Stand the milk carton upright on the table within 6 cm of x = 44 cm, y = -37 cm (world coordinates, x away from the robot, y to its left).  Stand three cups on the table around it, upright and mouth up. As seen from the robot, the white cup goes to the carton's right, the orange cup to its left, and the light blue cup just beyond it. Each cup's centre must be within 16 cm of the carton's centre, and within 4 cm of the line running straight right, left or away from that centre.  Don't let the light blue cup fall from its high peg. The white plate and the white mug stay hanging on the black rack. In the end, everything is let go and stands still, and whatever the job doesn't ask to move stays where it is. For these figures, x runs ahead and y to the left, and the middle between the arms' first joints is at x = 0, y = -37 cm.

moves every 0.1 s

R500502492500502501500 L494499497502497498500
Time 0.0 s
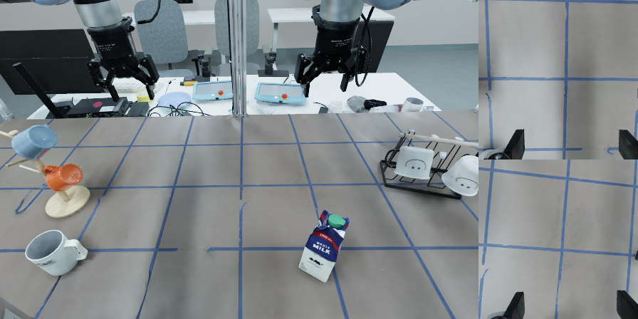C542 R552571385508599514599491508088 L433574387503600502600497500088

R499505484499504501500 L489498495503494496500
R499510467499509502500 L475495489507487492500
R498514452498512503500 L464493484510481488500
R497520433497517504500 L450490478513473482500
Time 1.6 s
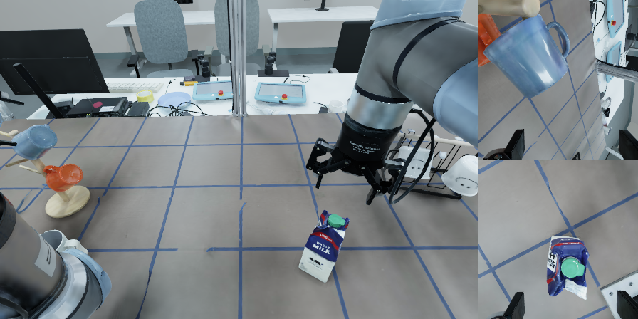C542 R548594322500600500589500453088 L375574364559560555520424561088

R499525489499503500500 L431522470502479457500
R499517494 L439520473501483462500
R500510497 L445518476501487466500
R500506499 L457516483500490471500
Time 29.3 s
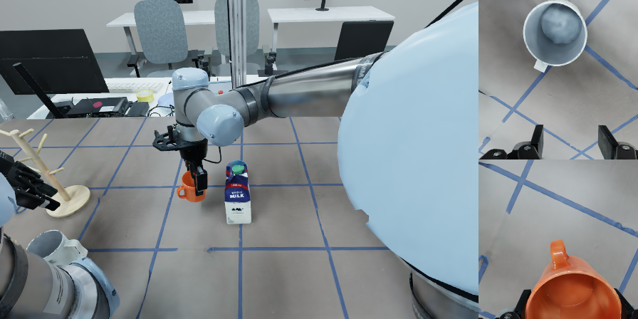C542 R466631365492600496458500591076 L385613340532594514438510578053

R507547495506500488490 L447498470484491530492
R505547497504500492490 L455501475487492525492
R503546498502500495490 L462505479489494522493
R502539499 L472514484492495516500
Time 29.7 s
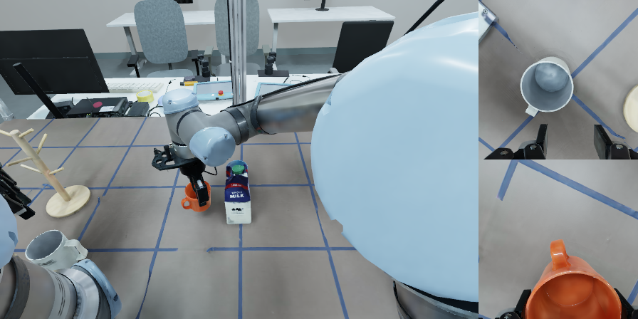C542 R467642364500600500458500591076 L374613334509600504432503573046

R501533500 L479522488494496512500
R501527500 L487523492496498508500
R501522500 L492522495498499505500
R501516500 L496516497
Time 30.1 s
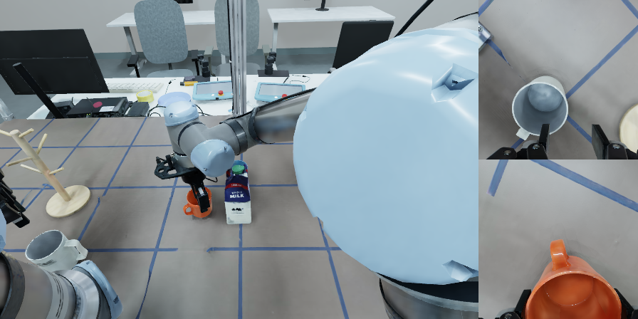C542 R467648364500600500458500591076 L370618332501600501430500572043

R501511500 L498510499
R501507500 L499506500
R501505500 L500503500
R501503500
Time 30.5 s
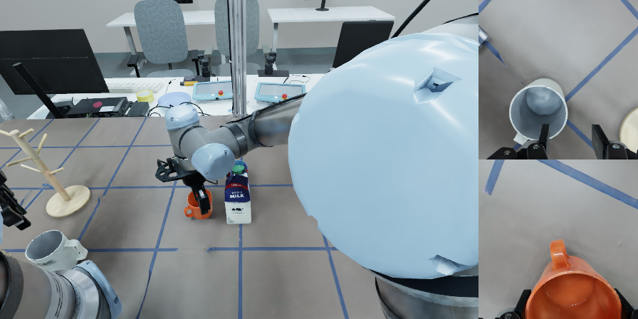C542 R468650364501600500458500591076 L369619332500600500430500572043

hold
hold
hold
hold
hold
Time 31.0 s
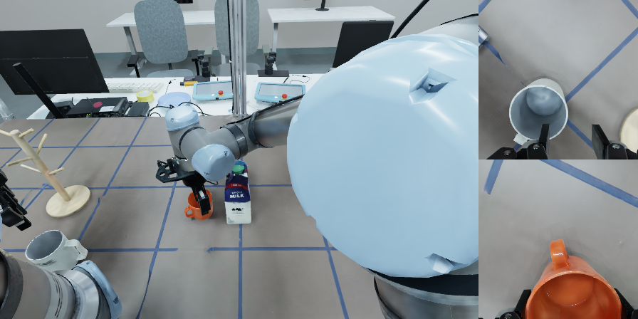C542 R468651364501600500458500591076 L369620332500600500430500572043

R500498500500500500514 L500508500
R500498500500500500512 L500516500
R499498500500500501512 L501532500
R499497501500500501512 L501545500
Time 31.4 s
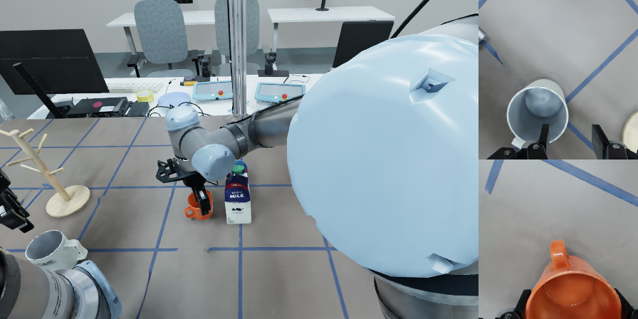C542 R468651364501600500458501591082 L369623332500600500430500572043

R499489501501500501512 L501551500
R499482500 L501554500
R499464500 L501548500
R500449500 L501542499
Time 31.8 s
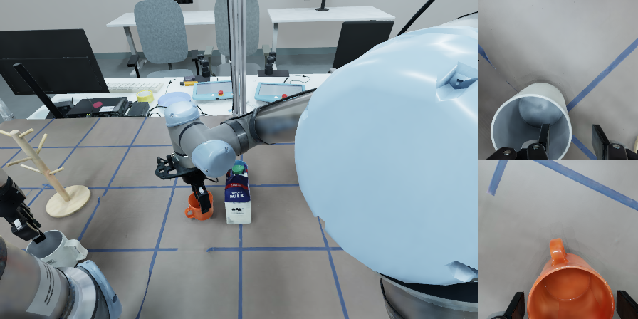C542 R468646364500600500458500591088 L369636332500600500430500572043

R504433496 L501532499
R508422492 L501525500
R520418481 L501516500500500500460
R530418472 L500510500500500500460
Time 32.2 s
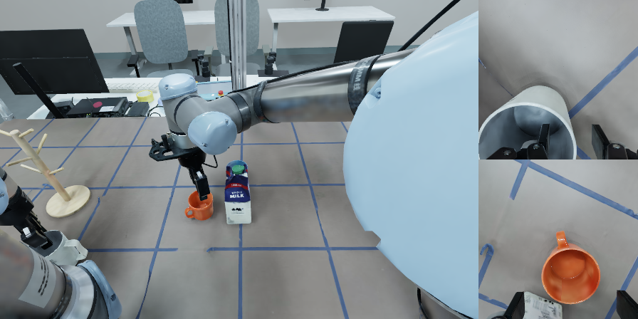C542 R470629362500600501458499591088 L370642331500600500430500572043

R541418463 L500506500500500500460
R550420455 L500503500
R559423453 L500501500500500500472
R566425453 L500500500500500500488
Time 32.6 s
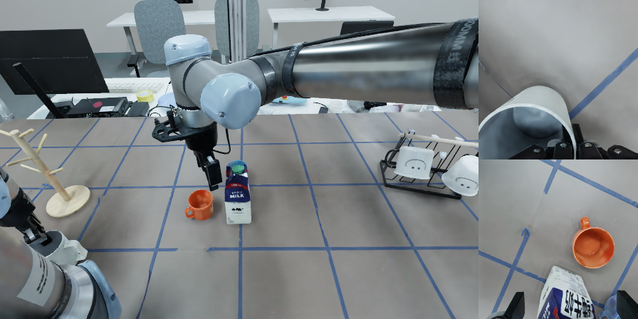C542 R480609353500600501458499591088 L370643332500600500430500572005

R576431459 L500499500500500500495
R584436466 L500499500500500500495
R593447478 L500499500500500500495
R600456488
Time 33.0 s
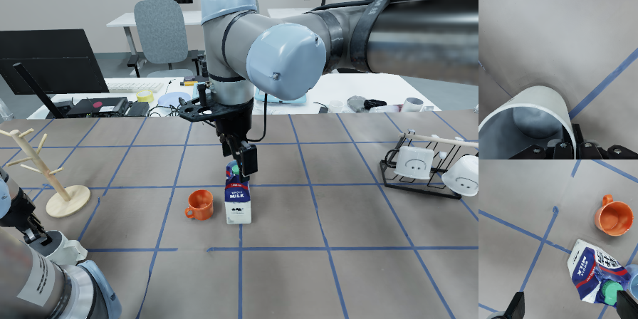C542 R500593344500600501458499591088 L370643332500600500430500572005

R605467500 L500491500
R608476509 L500482500
R609482515 L500472500
R610486519 L499464501
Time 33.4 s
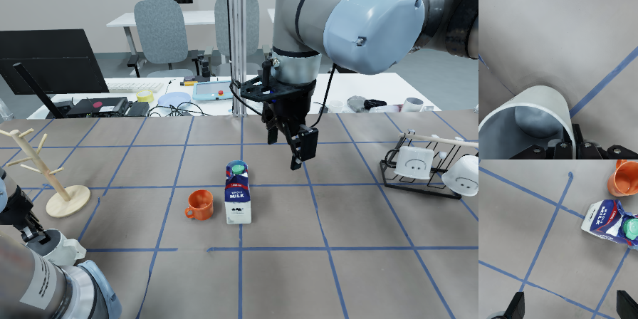C542 R526585345500600501458499591088 L370640331500600500430500572004

R610487521 L499467501
R610488521 L499471501
R610488522 L499480501
R611489522 L499487500
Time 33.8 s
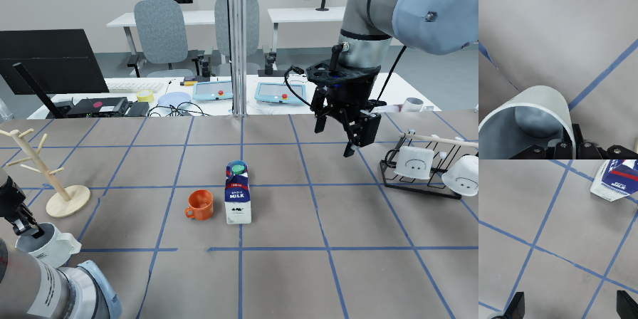C542 R552582350500600501458499591088 L370634331500600500430500572004

R610489522 L499492500
R609489522 L499495500
R603489521 L499496501
R597489520 L499497501
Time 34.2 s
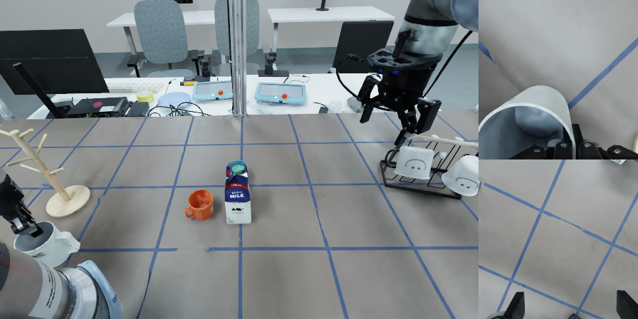C542 R578579354500600501458499591088 L370632331500600500430500572004

R586490518 L499498501
R577492516
R564493513
R554494511
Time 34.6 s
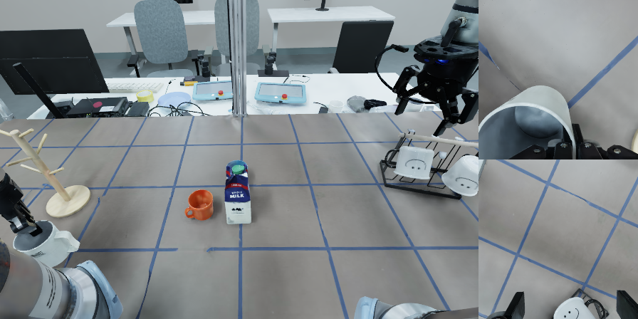C542 R598577358500600501458499591088 L370632332500600500430500572004

R541496509
R531497507
R520499505
R512500503
